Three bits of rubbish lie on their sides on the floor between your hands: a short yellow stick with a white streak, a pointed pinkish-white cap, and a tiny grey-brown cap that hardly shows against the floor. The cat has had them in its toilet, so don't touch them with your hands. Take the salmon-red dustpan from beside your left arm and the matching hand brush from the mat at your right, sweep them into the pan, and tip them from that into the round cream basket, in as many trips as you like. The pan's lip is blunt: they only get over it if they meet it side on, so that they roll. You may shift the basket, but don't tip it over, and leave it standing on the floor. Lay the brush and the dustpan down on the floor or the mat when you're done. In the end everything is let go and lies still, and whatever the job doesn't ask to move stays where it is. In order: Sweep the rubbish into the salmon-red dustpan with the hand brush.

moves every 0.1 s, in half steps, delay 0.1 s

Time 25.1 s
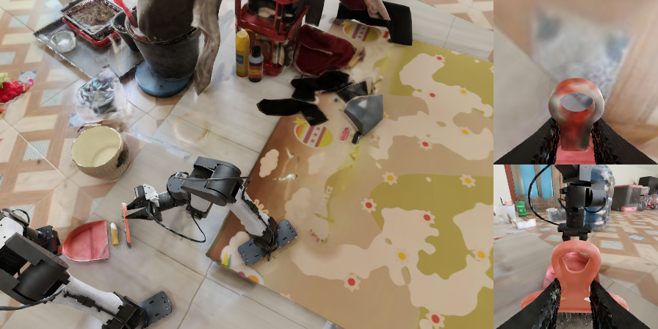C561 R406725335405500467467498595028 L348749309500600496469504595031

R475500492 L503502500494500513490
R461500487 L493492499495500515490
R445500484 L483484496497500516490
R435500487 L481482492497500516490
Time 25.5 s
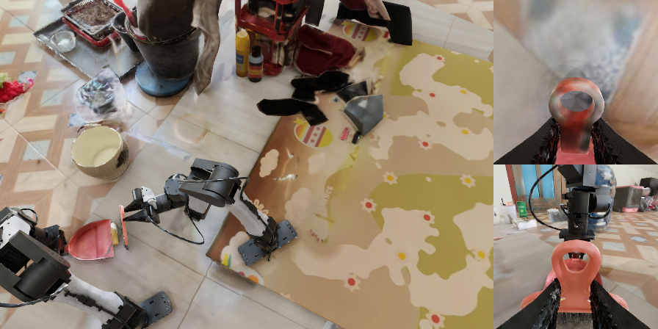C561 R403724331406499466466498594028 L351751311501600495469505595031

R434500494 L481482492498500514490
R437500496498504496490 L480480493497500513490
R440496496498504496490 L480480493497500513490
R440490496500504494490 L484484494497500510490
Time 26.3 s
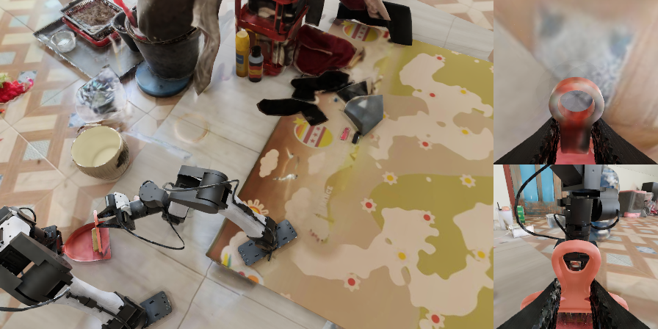C561 R385720326406497466466497594028 L349749309494600492469505595031

R485510508499504492490
R487512510499502492490
R487512510499502492490
R487512510499502492490
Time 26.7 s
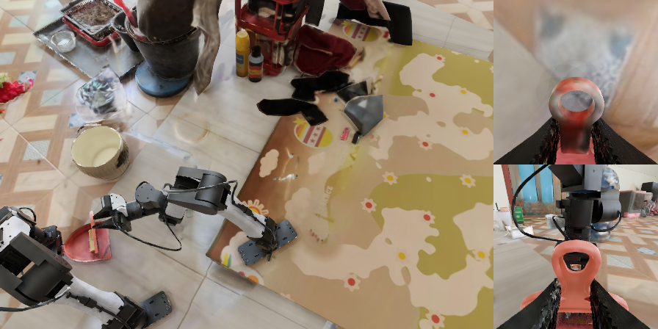C561 R385720326406497467467497594028 L349749309494600492469505595031

R491512508499502492490
R495514506498502493490
R498514506500500494490
R499514504500500494490
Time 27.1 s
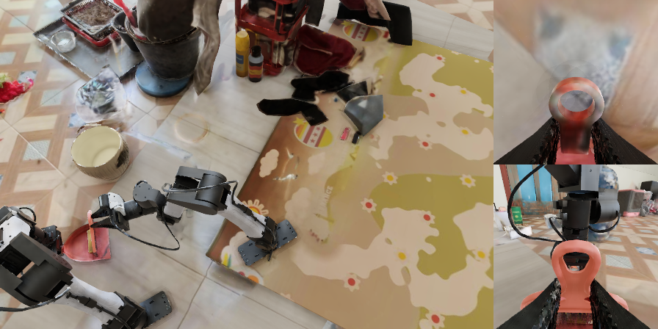C561 R383719326406497467467498594028 L349749309494600492469505595031

R500514503500500494490
R500514500
R501514498
R501514498
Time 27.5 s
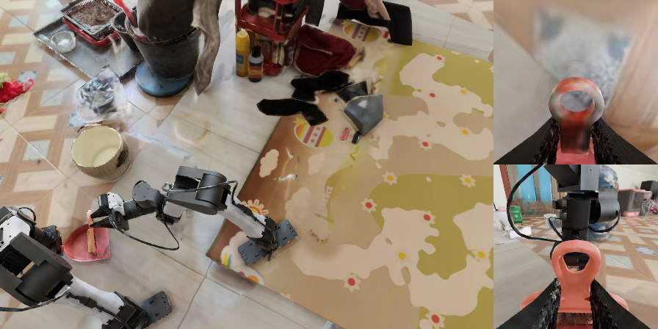C561 R383719326406498467467497594028 L349749309494600493469505595031

R501514498
R503512500
R503512500
R501510498
R501510498
R501510498
R501510498
R501510498
R501510498
R501510498
R501510498
R501508498
R503508500
R503508500
R501508498
R501508498
R501508498
R501508498
R503508500
R504494501 L498502499502500491490
R506480502 L497502497505500485490
R519456506 L499502502509500474490
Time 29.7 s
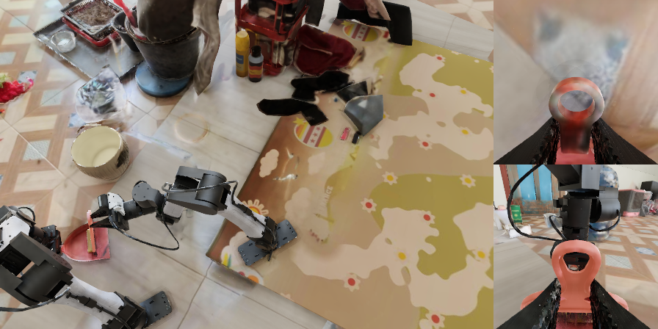C561 R383720326406498467467497594028 L348748310494600492469505595031

R531432510498500496490 L506504502513498464490
R563412522501500496490 L522502511518498452490
R586388532505498504490 L544504516520498443490
R597378549508496512490 L559504517518498436490
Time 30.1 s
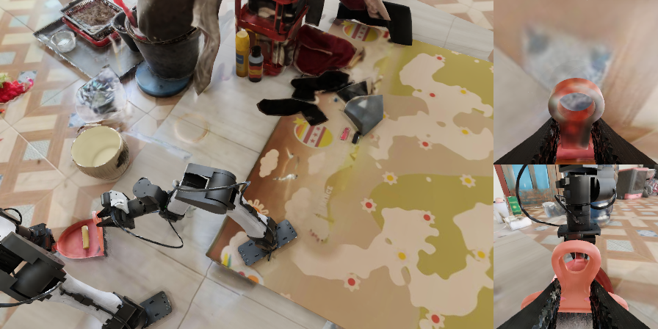C561 R392723329406513468469508595028 L344746313507600502468500595031

R594368562515492523490 L566508512515498434490
R583378579517486530490 L571508513508496444490
R576390586521480534490 L572504514502494454490
R572402588523476535490 L574500524493494481490
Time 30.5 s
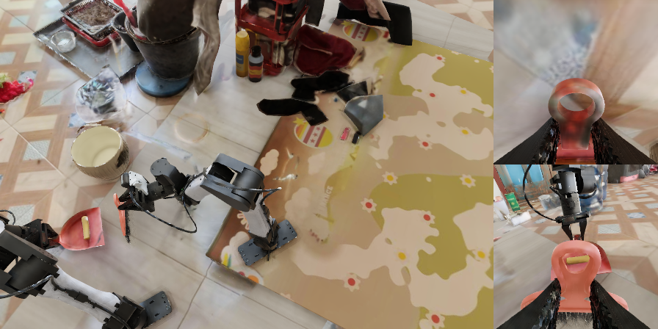C561 R405720342407518469472515595028 L347745317525596510467499594031

R572404585527472536490 L568500534485490503490
R564410582531470537490 L569500546479488519490
R558416583531470537490 L554492544477486533490
R540438561534472537490 L531488540479482543490
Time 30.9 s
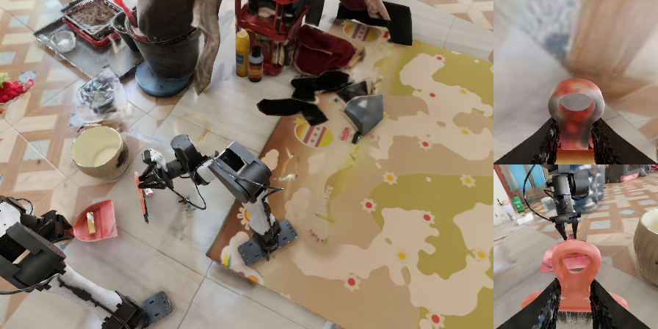C561 R417720359408516464468519593028 L358744324526596505467504594031

R526456538534474537490 L517492533478480547490
R508470509534478537490 L512506520481480541490
R494480500536484538490 L510516513482480537490
R492488501532492533490 L503526500485482527490
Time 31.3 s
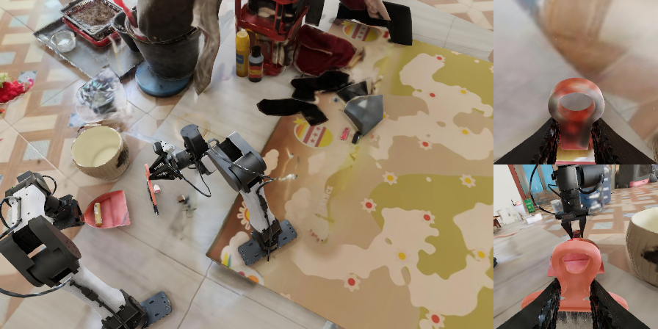C561 R421722365411510456458516589028 L364742333507600498463504593031

R492494503526498528490 L497528495490486521490
R500500500500500500490 L500500500500500500490
R500500500500500500490 L500500500500500500490
R502496504495504493490
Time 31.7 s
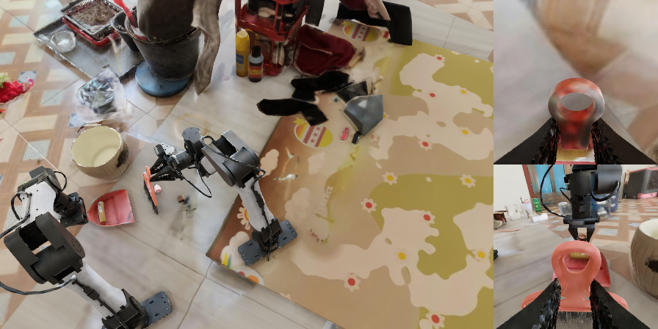C561 R421723364413506452452508588028 L365743335500600496460504591031

R500496503494504495490 L504506493
R499496502494504495490 L505508488
R499496502494504495490 L505508488
R500496503494504495490 L505508488
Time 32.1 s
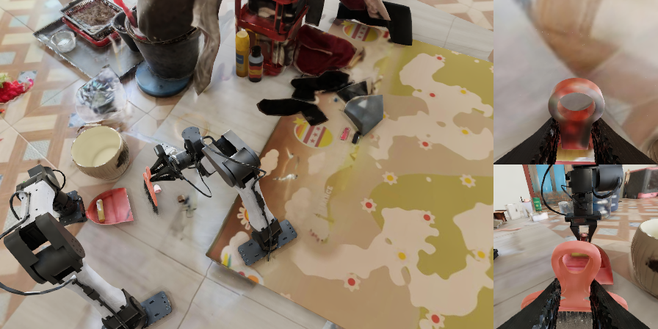C561 R421723364413507452452508588028 L365742336500600497460503591031

R499496504494504495490 L505508488
R499488502495506496490 L508508491
R497478500497508497490 L509508492
R497454497503514500490 L518508497497500495490
R497430497507518504490 L526508501497502492490
R514416502515522507490 L537508506496502489490
R528402508524522515490 L545508509498502487490
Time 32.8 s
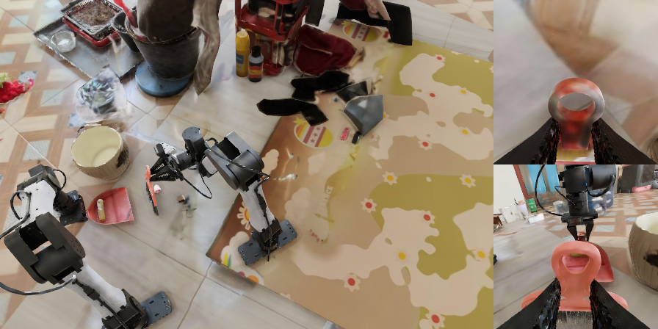C561 R422722364410510458460517590028 L366742337501600497461503592031

R563404522528524519490 L551508512496502489490
R590402540535524524490 L551510512496500489490
R613410547536530526490 L551510512494500492490
R619416536539528525490 L549512510494500495490
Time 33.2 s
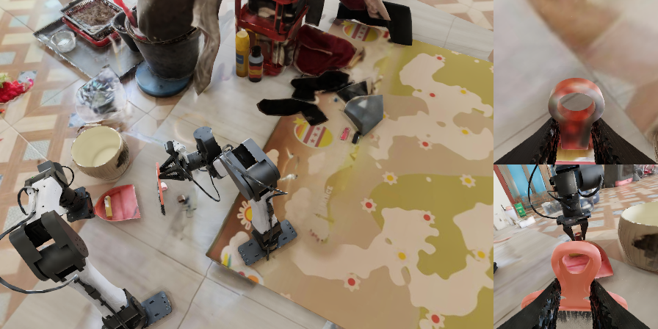C561 R436719369405512473476521595028 L372742340503600498464503593031

R620426516541528522490 L546514508493500496490
R620428508544526519490 L543516505491498498490
R599440501547520516490 L534522500493498499490
R578454498549514513490 L530526496492496501490
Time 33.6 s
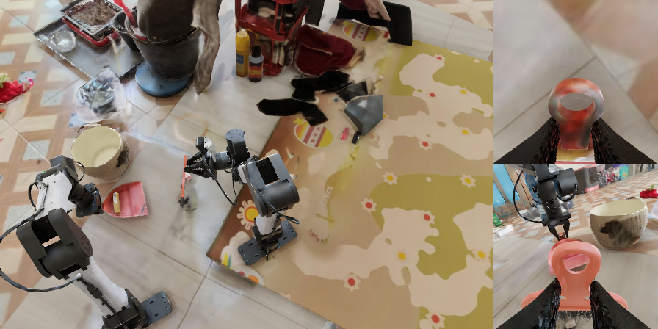C561 R457718372401512494497523597028 L379742344503600498466503594031

R538476493548502509490 L522532493492496501490
R512490492547496506490 L515532495494496500490
R495486496550490506490 L508534497496496502490
R490488502549490508490 L506536500497496503490
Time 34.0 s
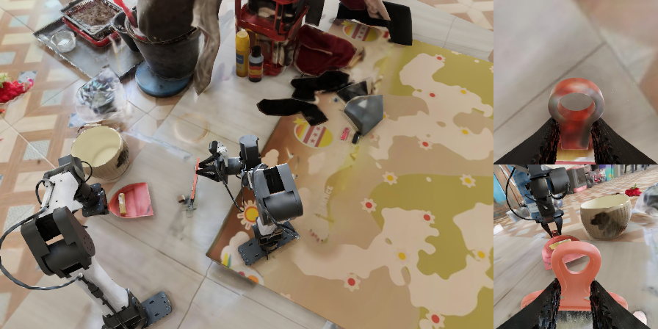C561 R462722371401513498501522598028 L382744343504600496466506594031

R489492507543494505490 L504536501496496505490
R489496509539498504490 L504534501496498505490
R488496511534502500490 L503532500496498505490
R490496512531504500490 L500532497495496503490
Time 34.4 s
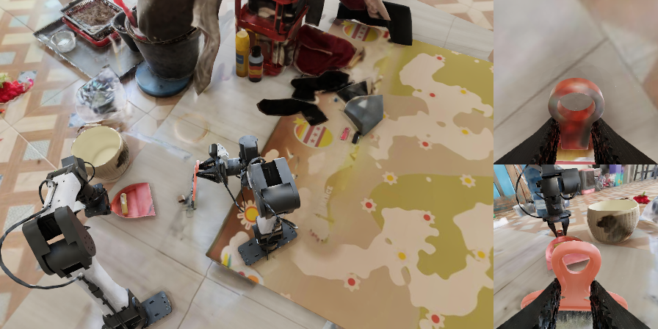C561 R461723370401511493494513599028 L383745344504600496466505594031

R491496513527506499490 L498530496495496503490
R493494515524508500490 L498530496495496503490
R494494516523508498490 L498530493495498503490
R494494516523508498490 L498530493493498502490
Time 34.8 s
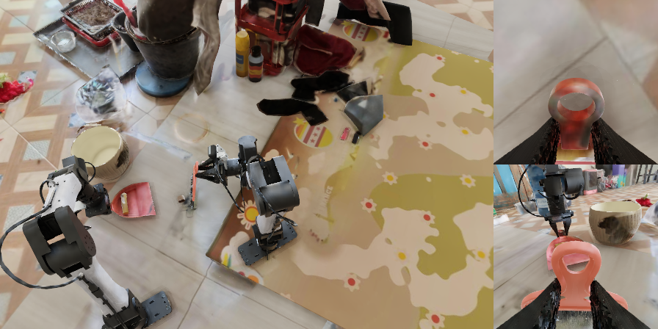C561 R460723370401510492493511599028 L383746344504600497465504594031

R494492516523508498490 L500524494493498502490
R494492516521510500490 L498516499
R496492517521510500490 L498506499
R496492517521510500490 L498506499
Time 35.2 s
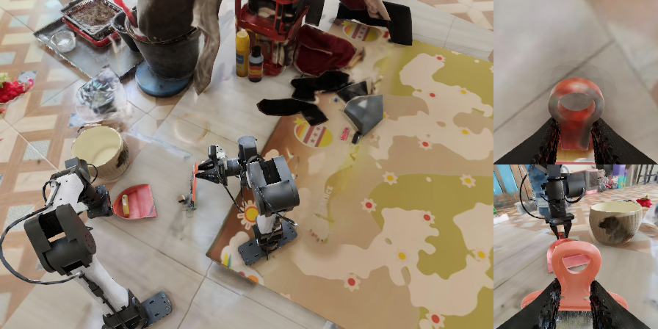C561 R460723370401510492493509599028 L383748344503600495464506593031

R496492517520510498490 L498506496
R496492517520510498490 L498506496
R496492517520510498490 L498504496
R496492517520510498490 L498504496
R496492517520510498490 L498504496
R496492517520510498490 L498504496
R496492517520510498490 L498502496
R496492517520510498490
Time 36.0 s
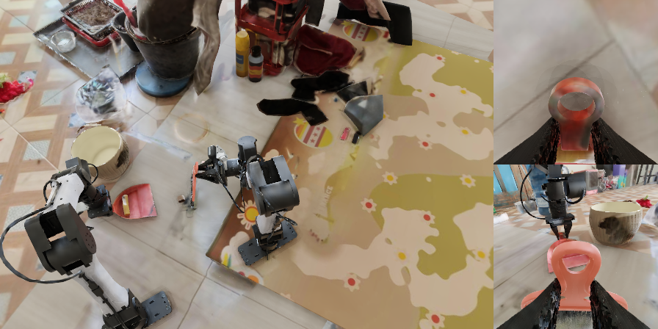C561 R460723370401510492493509599028 L383749344503600495464506593031

R496492517520510498490
R496492517520510498490
R496482520523506501490
R496472523526504504490
R496472523526504504490
R496472523526506504490
R496472523526506504490
R496472523526504504490
R496472523526504504490
R496472523526504504490
R496472523524504502490
R496474520523504504490
R497474510520500504490
R497474500516496506490
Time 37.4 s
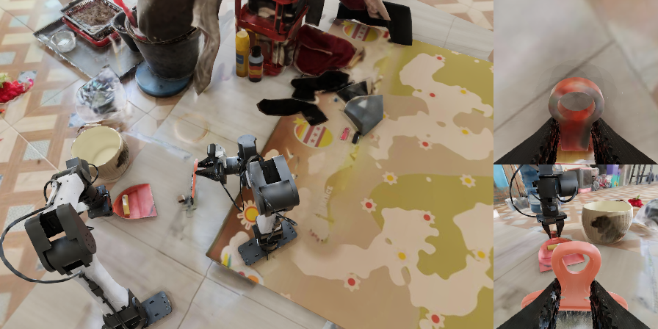C561 R460723373401513497498506600028 L383749343503600495464506593031

R497474497515494507490
R498476496513494506490
R497480495509494505490
R498486493505494504490
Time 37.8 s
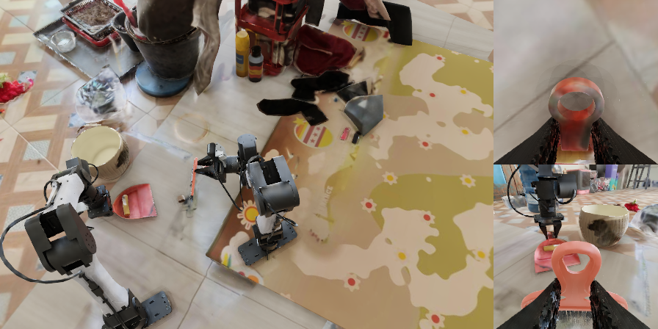C561 R460721374401512498498501600028 L383749343503600495464506593031

R499494492500494503490
R499498492499494502490
R501502493
R500502494
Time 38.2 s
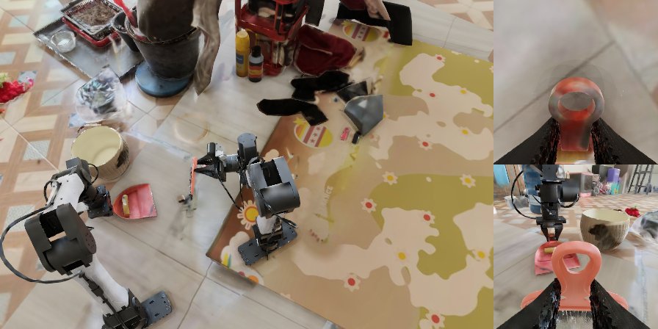C561 R460720374401510496496498600028 L383749343503600494464506593031

R500504497
R501504498
R500504500
R500504500
R500504500
R500504500
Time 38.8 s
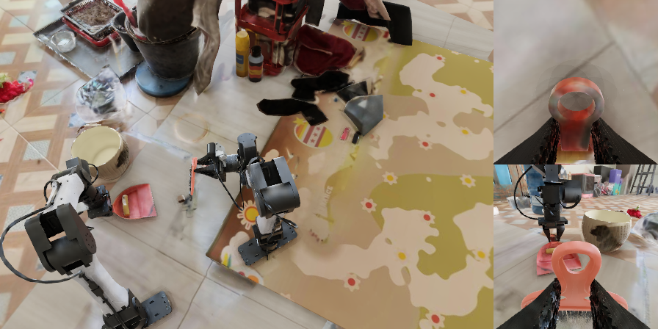C561 R460719373401510495495498600028 L383749343503600494464506593031

R500504500
hold
hold
hold
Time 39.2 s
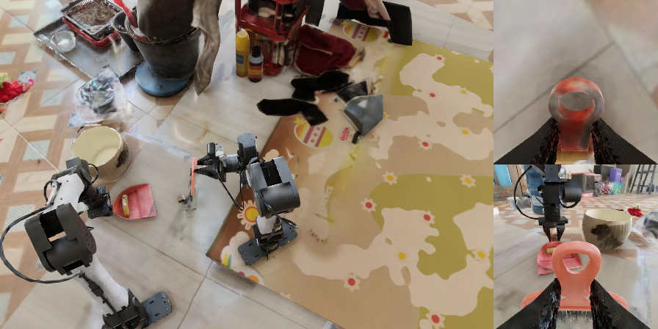C561 R460720373401510495495499600028 L383749343503600494464506593031

hold
R496512499 L503500500502502501490
R490524499500498497490 L502500501502502504490
R480528499500492497490 L500500500
R470524501501490498490 L499498504
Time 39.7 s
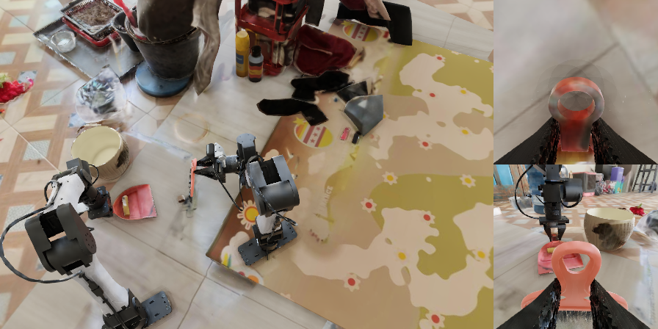C561 R459721372401511493493500600028 L383750343502600493464507593031

R459514502503484500490 L501494508505502507490
R452508501504482501490 L501494508502502510490
R448502500506480502490 L501492508502502513490
R446502496503480503490 L503490508501500511490
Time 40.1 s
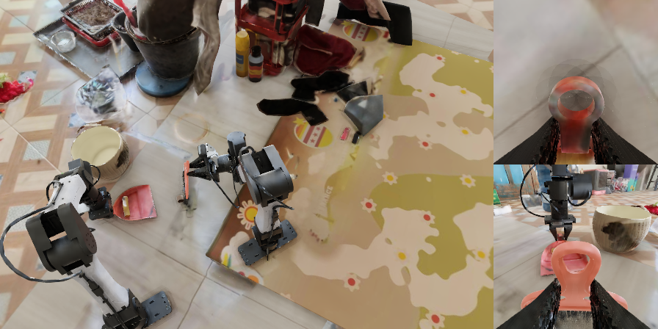C561 R452723372402511484484501599028 L383751342500600492465507593031

R443504493503480503490 L505490510501500511490
R440504490502480501490 L505490510502500510490
R438502489502482501490 L505490510503498505490
R437504488500484500490 L507490511
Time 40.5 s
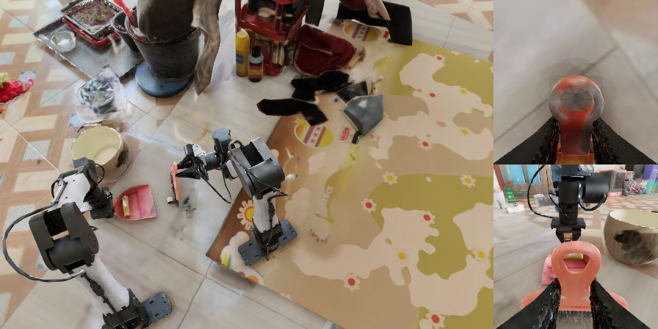C561 R441723370405511472472499596028 L383750342494599490465507593031

R437508488500488497490 L507490511507498501490
R435510489498492496490 L507490511507498501490
R436510492497498495490 L505490510506498500490
R436514492495500493490 L504490511
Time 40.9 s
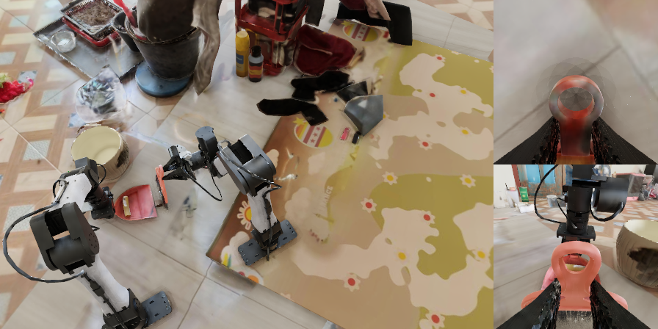C561 R430722366408510462461496592028 L383750342493599490464507593031

R440508493495504493490 L504492511
R440498496497508495490 L501492511
R442492497497510495490 L502492510
R438494499497510495490 L499492510
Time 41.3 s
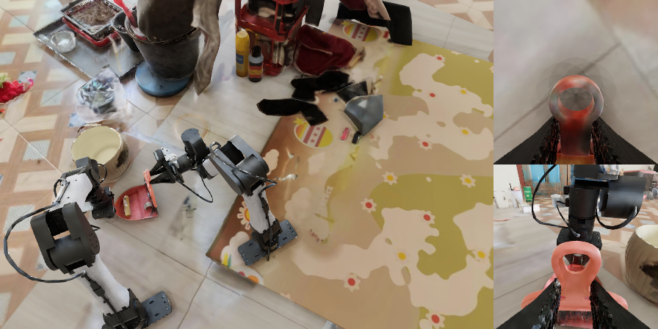C561 R421721362410512458458497591028 L383750342492599490464507593031

R455478506497510495490 L498492509508500491490
R472466511495512493490 L495492506511500484490
R497450521495512488490 L495488506515498476490
R513428525499510486490 L493482508516496472490
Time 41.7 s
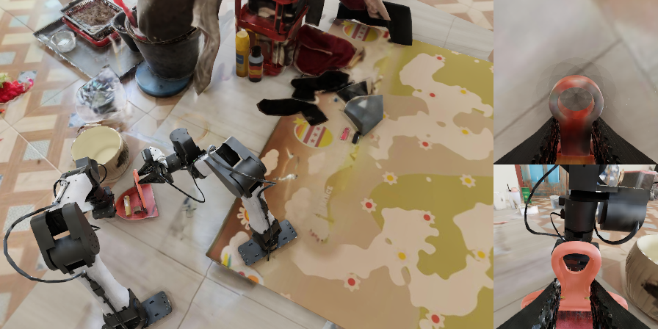C561 R414717361410513459458497591028 L384750342495599491464507593031

R518428526505508485490 L495480506515496473490
R523452525506508481490 L498478509515498476490
R529486525502510473490 L503478508514500478490
R532502524502510467490 L503476505512500476490
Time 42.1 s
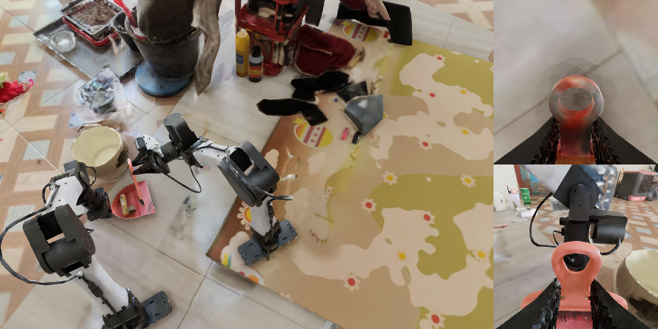C561 R415703363411519460458496591028 L382750342506600496461506592031

R532504524505508467490 L502476504509500484490
R535500524509508468490 L502474504506500490490
R539502523509508468490 L503478503504500493490
R540504521510506467490 L504476501502498494490
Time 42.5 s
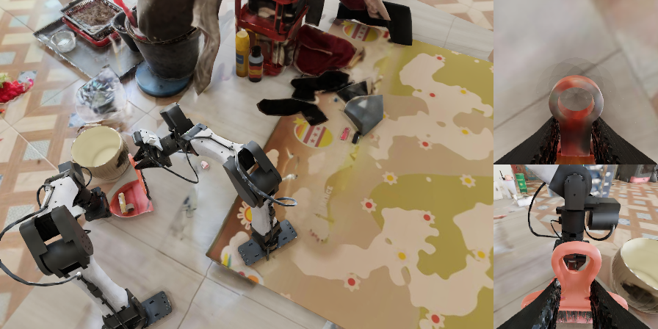C561 R418701366413532462459498591028 L382749342509600498460505591031

R557506535511508462490 L503476503500496503490
R571510550512508458490 L502474501497494510490
R592530571509510455490 L500480500494492513490
R605552580503510453490 L503488500493492515490
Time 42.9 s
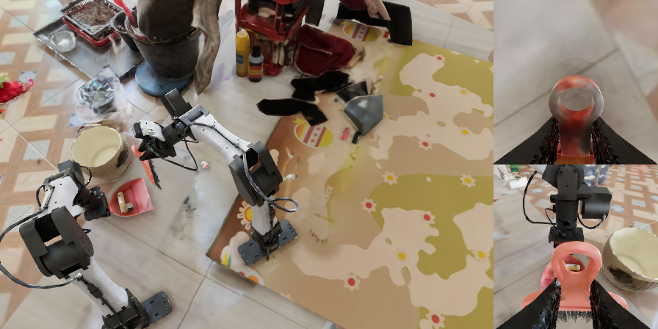C561 R424695372416544468461493592028 L382747342507600498458505591031

R617568582498508453490 L501500498492494512490
R621564580498506456490 L500508497494494510490
R621556577500504460490 L497510497495496509490
R621548574498504462490 L497514497496498507490
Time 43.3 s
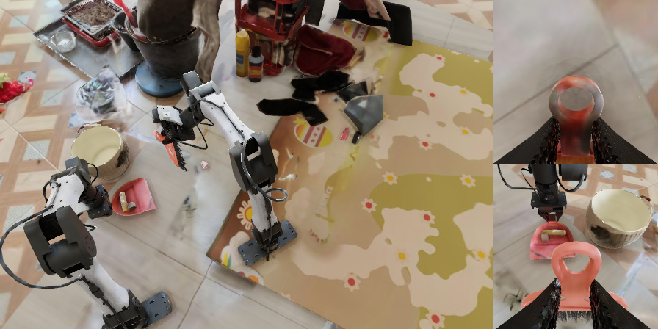C561 R442700391424562478467494594028 L383747343500600495456505590031

R611552564496500468490 L497514497
R604558554494498474490 L497512497
R583572529489494485490 L497510500
R566580515485490495490 L497508500
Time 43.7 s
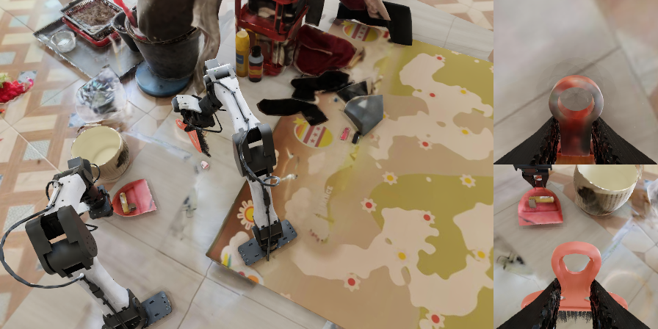C561 R457705403431570482468493595028 L383747342499600494456505589031

R548584499483488504490 L499508502
R537590487480486512490 L499508502
R527584481477488515490 L499508502
R519570484479490516490 L499506502
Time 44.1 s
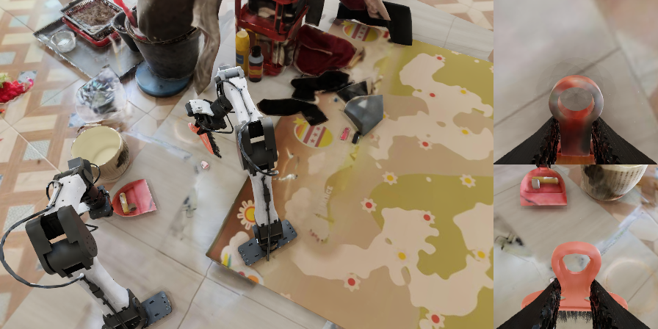C561 R462714404431569477463494593028 L383748342498600494455505589031

R515554489481494516490 L499504502
R512546489481496516490 L500504500
R510538488481500513490
R510534488481502510490 L500504500
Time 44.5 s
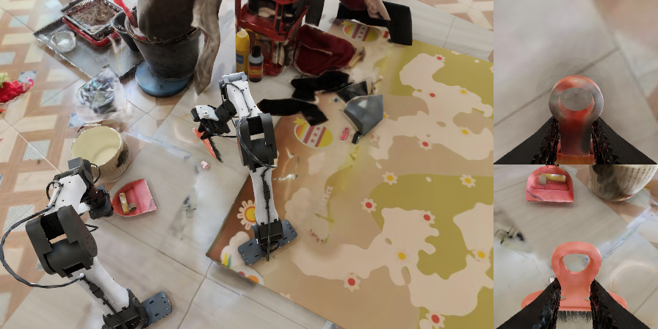C561 R463720404429564472458493590028 L383748343498600495455504589031

R509528487481504507490 L501504498
R509524489482504506490
R509524489480504504490 L501504498
R509524489482506503490
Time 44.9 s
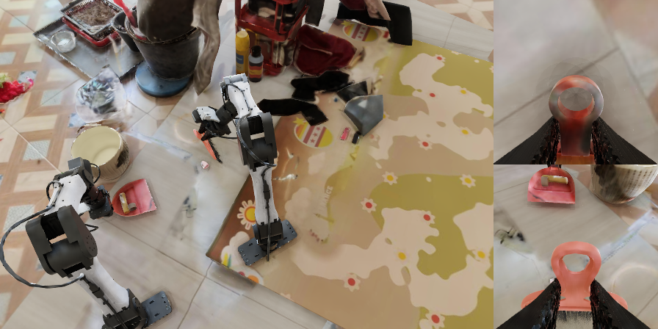C561 R463721404428563471457492590028 L383748343498600495455504589031

R509524489480506502490
R509522489480506502490
R507518492483506501490
R505512491486504501490
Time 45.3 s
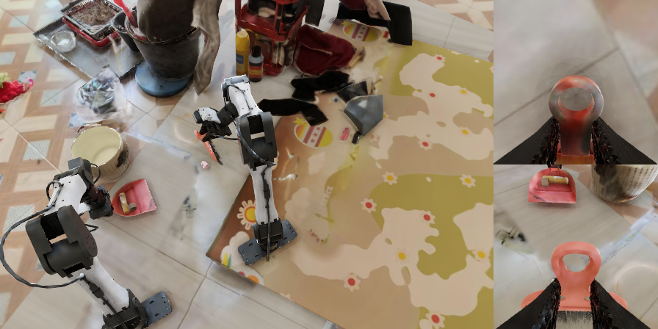C561 R464724404427561469458496591028 L383748343498600495455504589031

R502504491492502501490
R501498493
R501498493
R501498496
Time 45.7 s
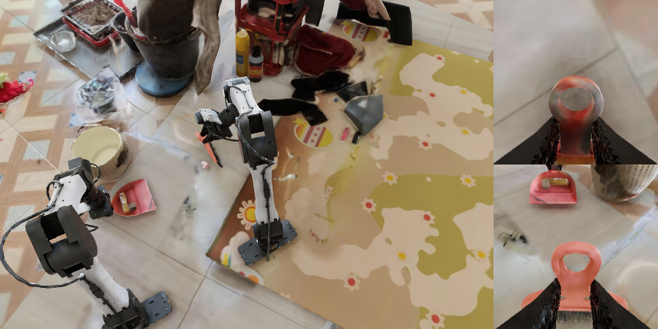C561 R464724403426560468459498591028 L383748343498600495455504589031

R501498496
hold
hold
hold
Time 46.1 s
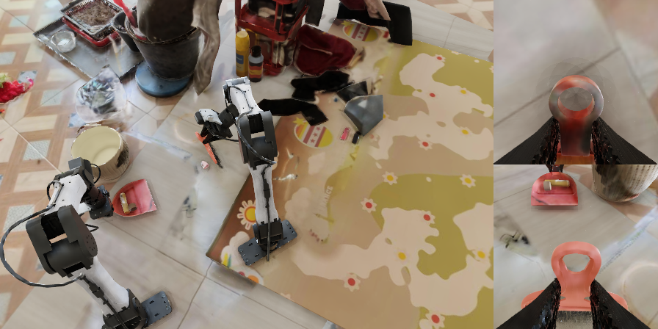C561 R464724402426559468459499591028 L383748343498600494455504589031

hold
R494500498
R491500495 L498500499499498502490
R475500489500496500490 L501502498495498506490
R459498486504492501490 L501502498494498510490
R447498479504490501490 L501502498492498512490
R435498471506490502490 L500500497493496515490
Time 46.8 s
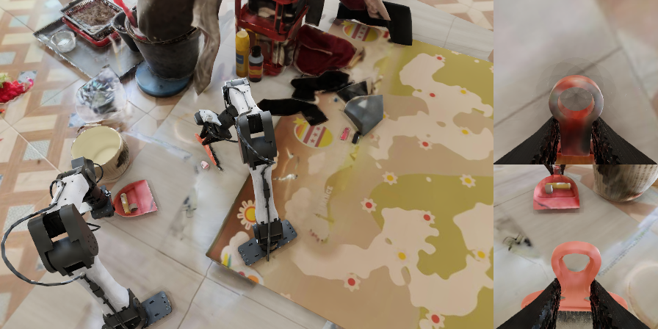C561 R463725401427559466459502591028 L383749343495600492455505589031

R432498466506490505490 L495498496494496513490
R433496464506490505490 L494498495495496509490
R433496464505492507490 L494498495495496506490
R433494464506492508490 L494498495
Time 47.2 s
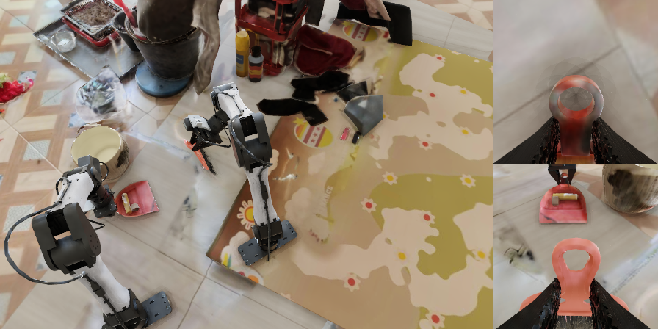C561 R454725395428557461455502589028 L384749343490599490454504589031

R429492460505492510490 L497496495
R420490452502492513490 L497494497
R417486453500494516490 L497494497
R417482453497496519490 L497496497
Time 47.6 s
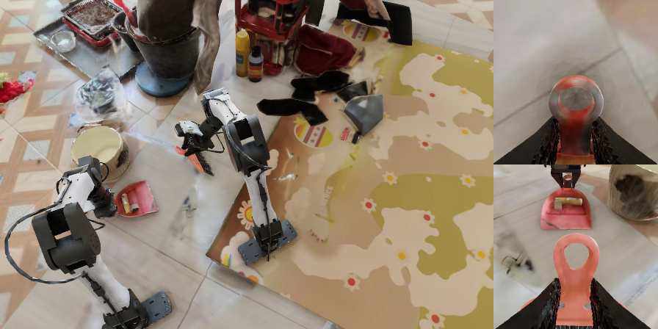C561 R446726388429557459452503588029 L384749343490599489453504588031

R420480461500498518490 L497496497
R419474462500500521490 L498496496
R422470462500502524490 L500498497
R425466465501502527490
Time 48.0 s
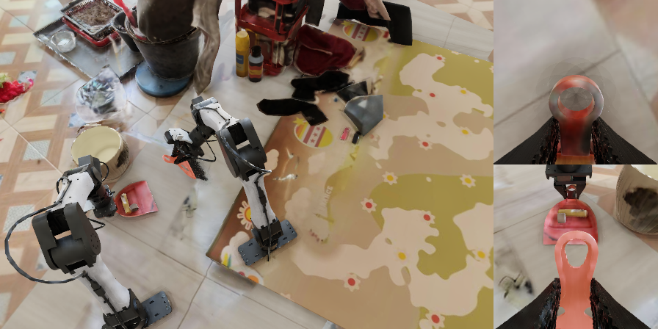C561 R438728382427553457452504588029 L383749343489599489453504588031

R444460479500504531490
R462458489498506533490
R483456501497508537490
R498452509499508541490
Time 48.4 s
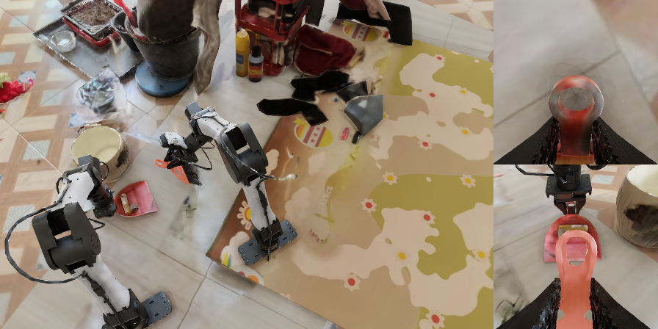C561 R434727378422546457455507589028 L383749343488599489453505588031

R504444517503510542490
R510444519502510544490
R510448516505508541490
R508454515506506539490
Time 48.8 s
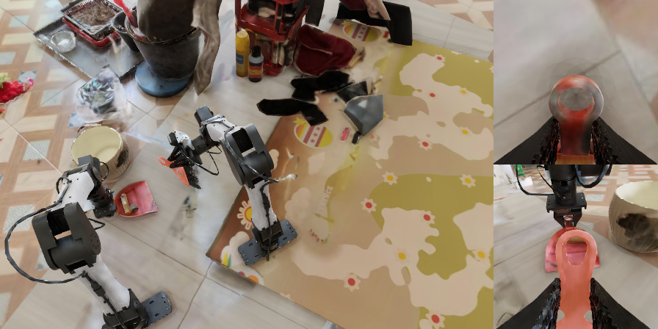C561 R438725377413530461462510592028 L383749343488599489453505588030

R507456519511504536490
R509456523517504536490
R510462522517504533490
R512466520518504531490
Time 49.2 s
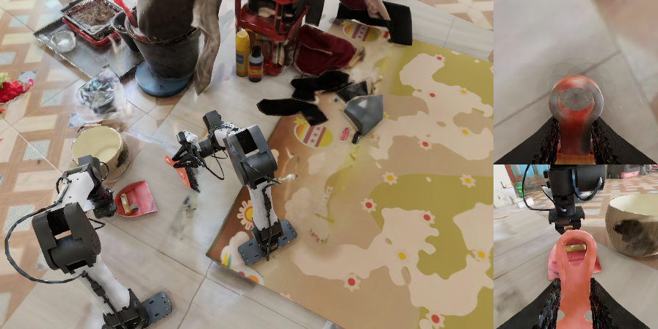C561 R440724378409519463464510593028 L383749343489599488453505588030

R507468519518504526490
R503472518519502521490
R498474517518502518490
R500476516518502516490
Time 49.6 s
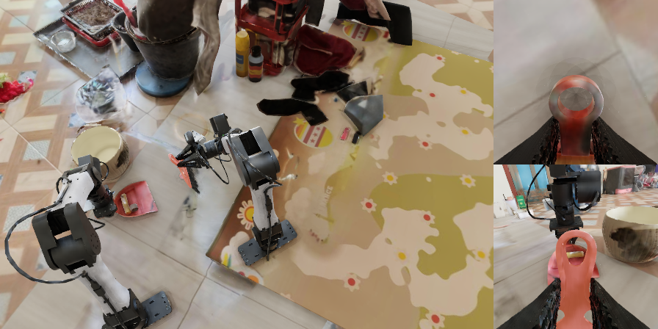C561 R443723379407509465465508593028 L383749343489599488453505588030

R500476516518504516490
R498478517518504513490
R498478517516504511490
R496476517518502510490
